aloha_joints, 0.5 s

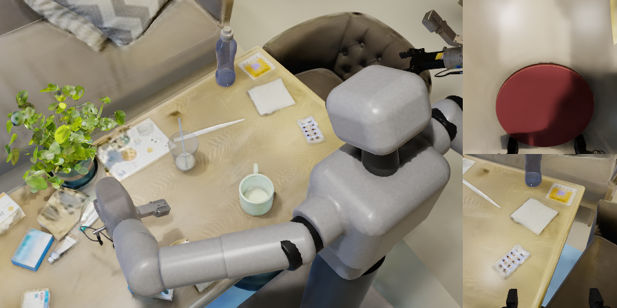R joints -51 30 76 -127 32 45 67, 260 -433 317, 76 31 -57, 39 -92 1, 70. L joints -78 60 111 -72 -4 8 -60, 420 445 13, 1 7 -100, -99 10 0, 58. Camera -311 648 1521, 44 -36 -83, -64 -77 0
[-1.363, 1.046, 1.930, -1.256, -0.063, 0.145, -1.044, 0.83, -0.893, 0.527, 1.327, -2.225, 0.556, 0.779, 1.174, 1.00]

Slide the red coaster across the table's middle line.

[-1.405, 1.010, 1.979, -1.310, -0.104, 0.218, -1.030, 0.82, -0.893, 0.527, 1.327, -2.225, 0.556, 0.779, 1.174, 1.00]
